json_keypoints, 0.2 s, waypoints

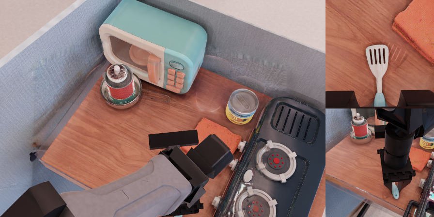R 220 -87 13, 18 12 -98, 56 -83 0, 20. Camera 81 -127 749, 40 21 -89, 47 -88 0
{"arm": {"points": [198.9, -101.7, 130.3, 208.9, -70.9, 13.0, 231.4, -103.9, 13.1]}}

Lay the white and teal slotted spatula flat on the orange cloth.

{"arm": {"points": [199.2, -101.5, 135.5, 209.6, -73.1, 18.2, 228.5, -100.9, 17.9]}}
